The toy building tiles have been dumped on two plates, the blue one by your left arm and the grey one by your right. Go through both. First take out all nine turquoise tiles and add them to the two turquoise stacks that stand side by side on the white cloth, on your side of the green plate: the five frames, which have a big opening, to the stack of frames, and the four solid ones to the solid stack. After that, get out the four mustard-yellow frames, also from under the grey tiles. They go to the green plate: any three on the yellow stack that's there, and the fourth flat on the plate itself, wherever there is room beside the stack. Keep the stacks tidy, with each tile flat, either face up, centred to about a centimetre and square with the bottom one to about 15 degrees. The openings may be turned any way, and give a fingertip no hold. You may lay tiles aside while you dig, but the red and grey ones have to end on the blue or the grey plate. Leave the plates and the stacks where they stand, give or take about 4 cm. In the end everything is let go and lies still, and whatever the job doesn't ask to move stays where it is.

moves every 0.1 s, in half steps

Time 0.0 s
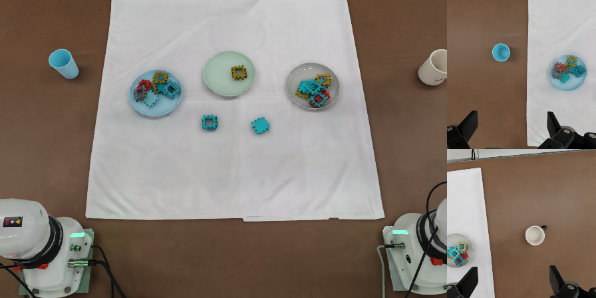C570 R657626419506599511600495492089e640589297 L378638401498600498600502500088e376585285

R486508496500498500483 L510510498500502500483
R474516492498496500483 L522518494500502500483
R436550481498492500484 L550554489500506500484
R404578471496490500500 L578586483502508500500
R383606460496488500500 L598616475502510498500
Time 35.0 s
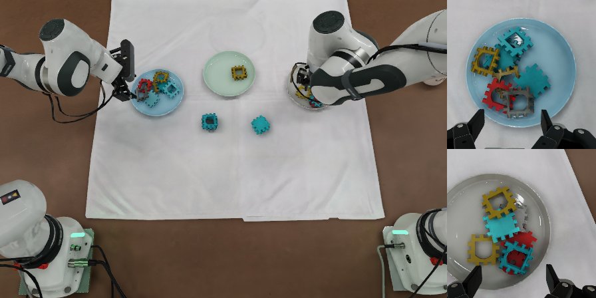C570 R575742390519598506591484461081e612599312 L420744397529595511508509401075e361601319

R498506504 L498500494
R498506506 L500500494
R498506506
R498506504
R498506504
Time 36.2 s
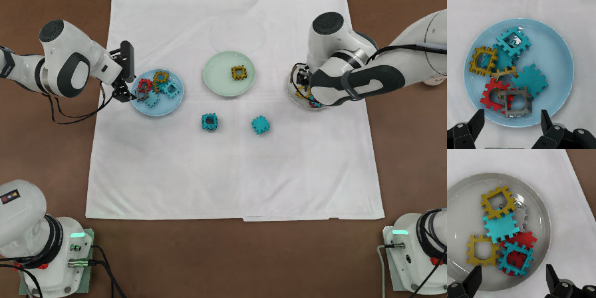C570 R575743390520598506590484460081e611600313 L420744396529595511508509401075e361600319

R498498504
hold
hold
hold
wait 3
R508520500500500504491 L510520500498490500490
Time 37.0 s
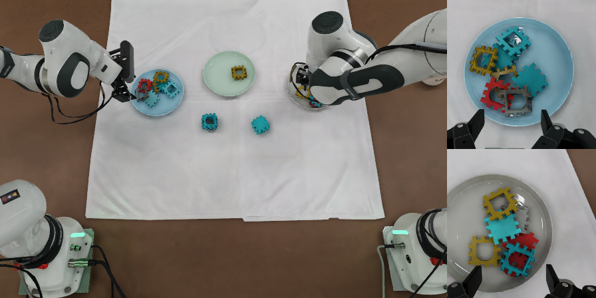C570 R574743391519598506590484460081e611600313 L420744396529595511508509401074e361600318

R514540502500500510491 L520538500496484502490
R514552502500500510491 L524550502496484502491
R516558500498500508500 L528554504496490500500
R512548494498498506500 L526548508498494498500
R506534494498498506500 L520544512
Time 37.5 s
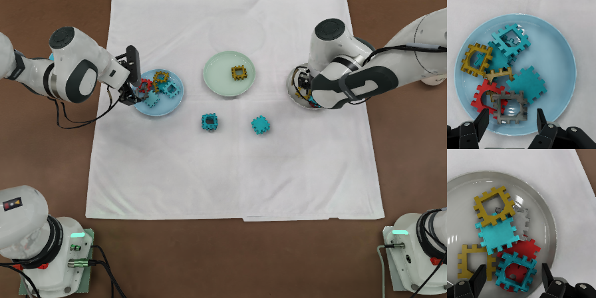C570 R576751392518598506590486459072e610603317 L422749395526596512514508401065e366601321

R502520494498496506500 L514542516
R502512496498498506500 L512538518
R502506498500498506500 L512534516
R502504498500498506500 L514528514
R500502498500498506500 L514524514
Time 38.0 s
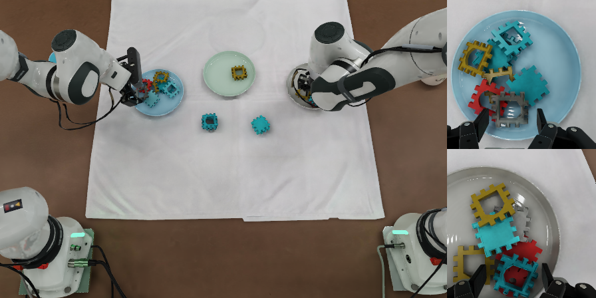C570 R577753392518598506590486459072e609604318 L423751395527596512515508401065e367603323

R502502496 L512522512
R502502496 L512522512
R502502494 L510522512
R502500492498498504460 L510520510498500498465
R500498490498498502460 L508516508498500498465
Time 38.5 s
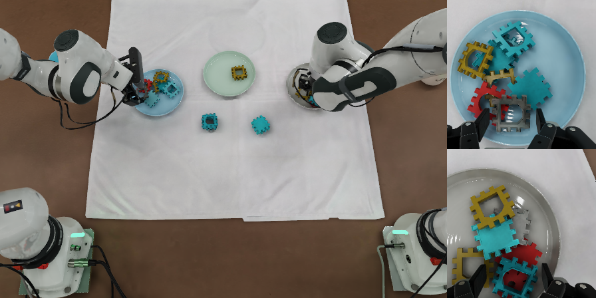C570 R577754393516598506591488460064e609604318 L424753396527596511515507401056e366605325

R496492490498500502460 L504504506500500500467
R496486492498500502474 L500494502500500500480
R498474492498500500474 L498480496500502502480
R498460492498500500474 L498466494500502502480
R498446492 L496450494
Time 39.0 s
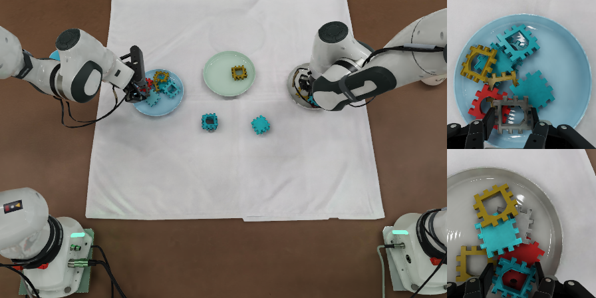C570 R577753393515599507591489461056e610604318 L425753398528595512516508402050e366606326

R500436490 L494436492
R484436484496496500490 L468438488496500510490
R466442478494490500490 L444442485492500518490
R415446463492476502490 L392468482485500536490
R371446452490466502490 L354490480479500550490
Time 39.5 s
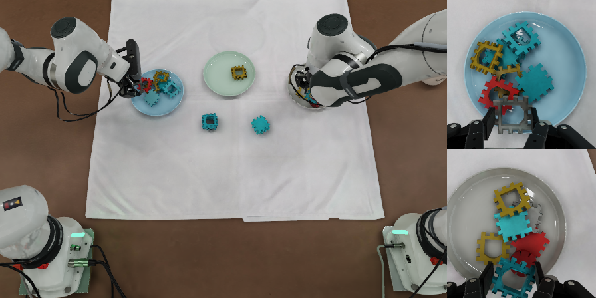C570 R572746391513599506593490466056e612601314 L421747399524597509514506401050e365602322

R335450448490458502490 L358510484481500550490
R317452451490454502490 L384520488485500542490
R313460455490452502490 L438524491492500526490
R313470459490452502490 L472530490494500514490
R314484465490452502490 L492526490496500506490
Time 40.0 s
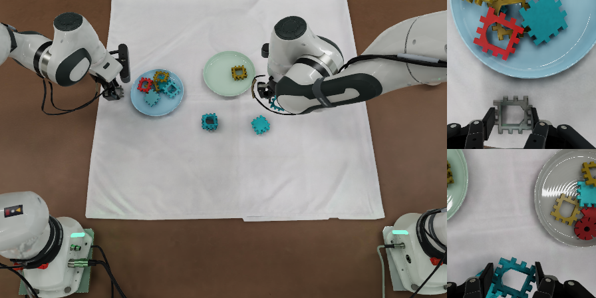C570 R540737380507600505600493495056e606601311 L401752398501600501514501401050e369602322

R312494467490452502490 L498522492
R310502469490452502490 L498510496
R308506467490454502490
R306510467492454502490 L498494498
R304514467492452502490 L498492498
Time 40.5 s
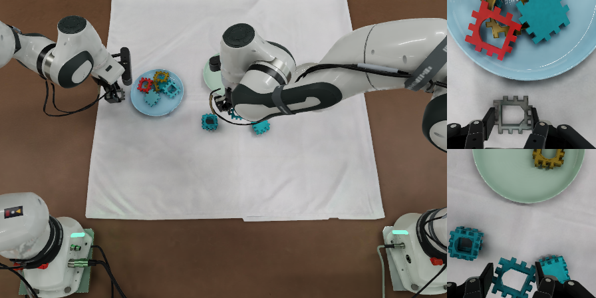C570 R503735370500600501595499531056e594612315 L401756397500600500514499401050e369604325

R338520478496462500490 L498494496500500502519
R374522488498470500490 L498496496500500502519
R426520503500484496490 L498492496500500500519
R464512513500492494490 L496488496500500500512
R486502516502496494490 L496468496
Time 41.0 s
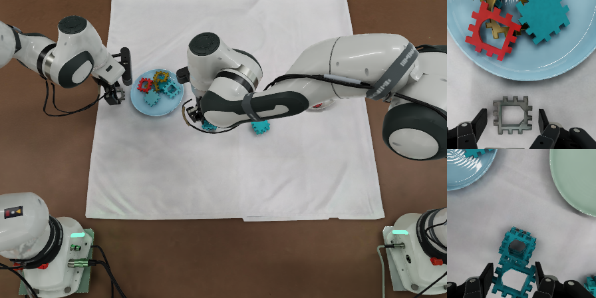C570 R484739366497600498589503545056e584623318 L402756397500600500514500401069e370604324

R494494516502498494490 L496448496
R498492512504500494490 L506436504502510504500
R500494510502500492490 L518432508504520506500
R498496508504500494490 L546424527506544514500
R496500506 L567422543508566520500
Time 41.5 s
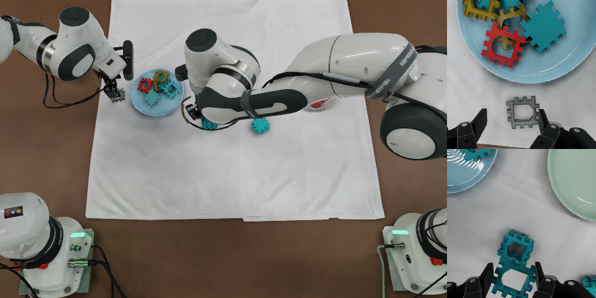C570 R484737368499600499589501546056e583624318 L405748401497600504503504400069e372601321

R494504502 L585428559510582528500
R496506500 L595436567508588532500
R500504498 L595456571505590536500
L595474575501590538500
L577500563498572530500
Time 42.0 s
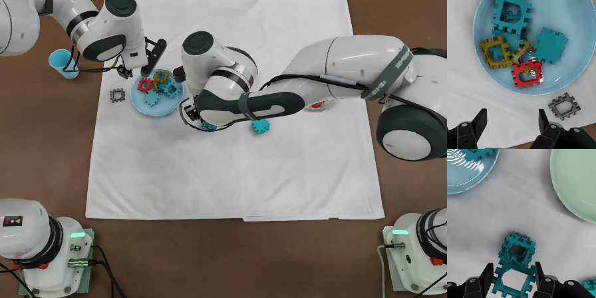C570 R484739368500600500589500546056e582626318 L421736412482597517455507411069e380601321

R502496502 L557520551494556524500
R502496502 L528526534492534514500
R502496502 L506522522492520508500
R504498500 L494514512494512504500
R504498500 L492504506494508502500
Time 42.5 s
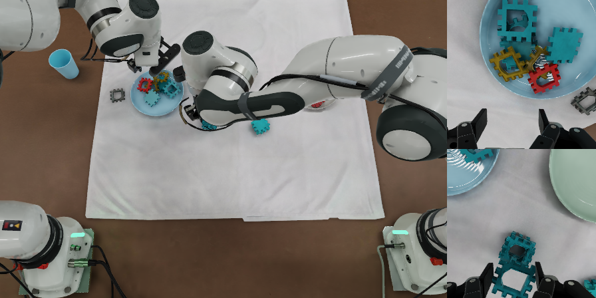C570 R483738368500600500589500545056e582626318 L429739419477595521437502423069e384607327

R504498500 L494500502496506502500
R504498500 L498498500496504502500
hold
L500502496
L504504494
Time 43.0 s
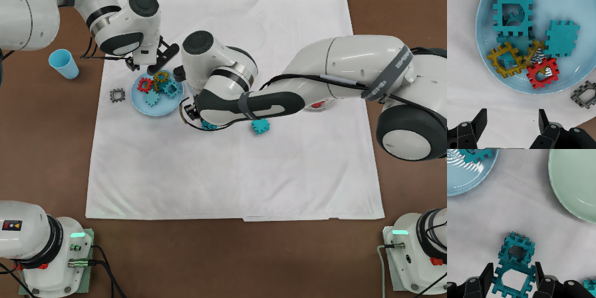C570 R484738368500600500589500545056e582626318 L427738420475595521434500425069e384607328

L504504494
L504502494
L504502496
hold
hold
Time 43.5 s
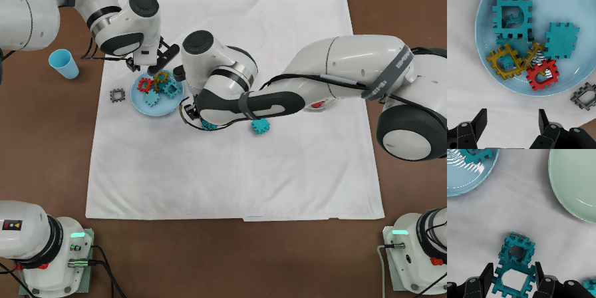C570 R484738368500600500589500545056e582625318 L428739419476595520434499425069e384607328

hold
R504500498
R502500498
hold
hold
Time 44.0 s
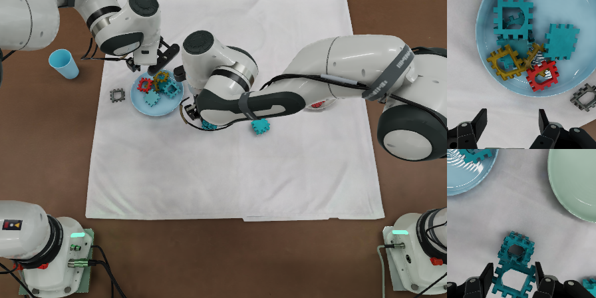C570 R484738368500600500589500545056e583625318 L428739419476595520435500424069e384607328

hold
L502498500500490496507
L504498498500480494507
L510498498500452488506
L514498496502426482500
L520502496502408482500
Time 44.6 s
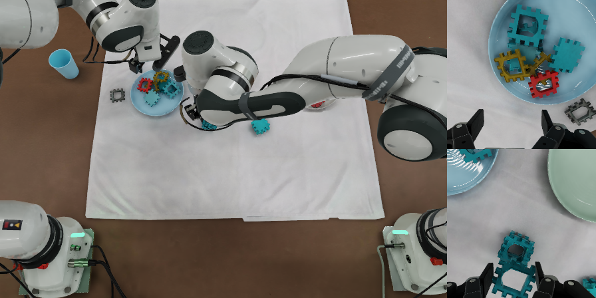C570 R484738368500600500589500545056e583625318 L429738418479597514449502414076e384608328

L524504498502400482500
L526508498500396486500
L526512500498394488500
R494518514496502498490 L524514502496394492500
R486536530494504496490 L520518504496394496500
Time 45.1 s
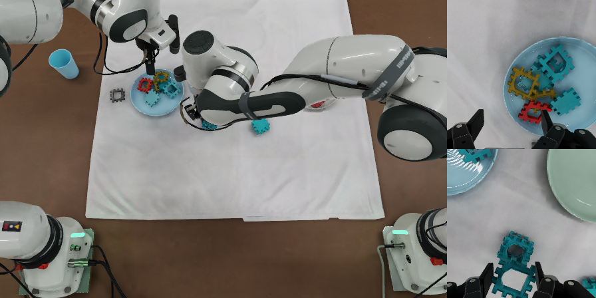C570 R484738368501600500589499545056e582626318 L434739415486599497518500402076e385611331

R486550528494504496490 L518520506496394500500
R480560524494502498490 L518520506494392504500
R476558514 L520522506494392508500
R476550508 L520522508492394510500
R476532508 L520526508492394514500
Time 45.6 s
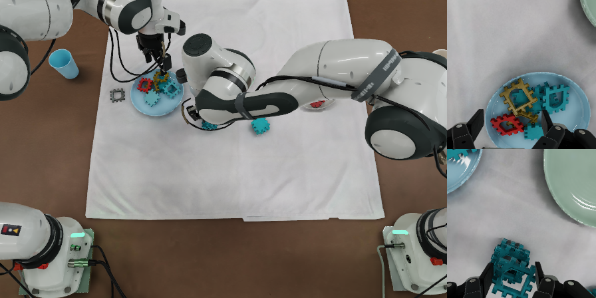C570 R485746370503600498590498543056e580631320 L438742414492598482575494434076e389617336

R478520508 L518528508490394516500
R478512510 L512526510492414516500
R480510510 L508522512494434516500
R482510510 L500524512498458512489
R482512508 L496528508502476510489
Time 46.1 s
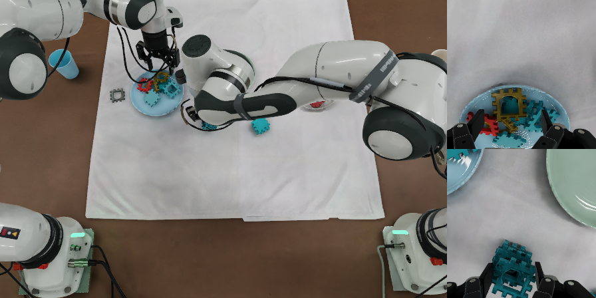C570 R484747371503600498590498543056e580632321 L441747413497596473596495472070e392624339

R484510508 L492530506504486508490
R486506508 L492530504504490508500
R490502506 L492528506506492508500
R494496502 L494526506506492506500
R498496498498500500520 L492522508508492506500
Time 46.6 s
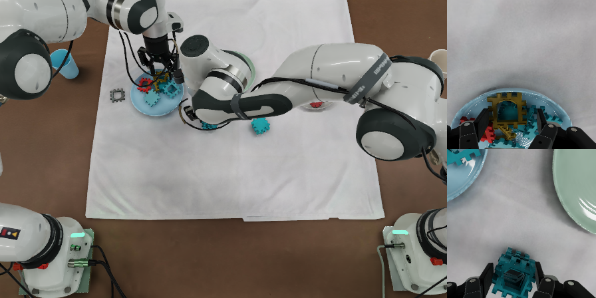C570 R482749372502600498590499544056e578635321 L441751412497596471597495474065e392626341

R500498496498500500520 L492520508508492506500
R502498494498500500520 L490514508508492508500
R502498494498500500514 L490510508508492508500
R502488494 L490506508508494508500
R502478494 L490506508508494508500
